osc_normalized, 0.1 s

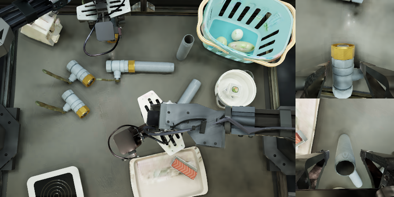R 43 -48 103, 0 3 -100, 87 50 2, 58. L 350 107 25, -18 -2 -98, -18 98 1, 52. Camera 15 -5 734, 15 -2 -99, 1 -100 2

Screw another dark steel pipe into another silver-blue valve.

[0.000, 0.000, -0.014, 0.000, 0.000, 0.000, -0.81, -0.005, -0.002, -0.005, 0.000, 0.000, 0.000, -0.59]
